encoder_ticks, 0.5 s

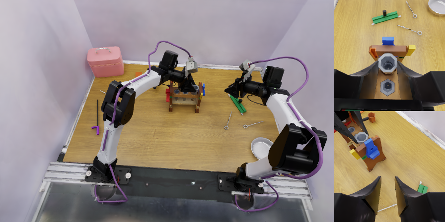R joints -9 85 64 -17 -52 -31, 396 -242 205, 61 70 -37, 76 -65 0, 29. L joints -30 125 104 -12 54 28, 425 -81 165, 3 -94 -34, -100 -3 0, 36. Camera -171 36 843, 54 2 -84, 6 -100 2
1946,3011,2781,1855,1461,1690,29,1712,3468,3226,1914,2660,2365,36

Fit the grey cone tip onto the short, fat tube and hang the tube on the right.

1946,3011,2781,1855,1461,1690,30,1709,3485,3196,1958,2663,2363,0
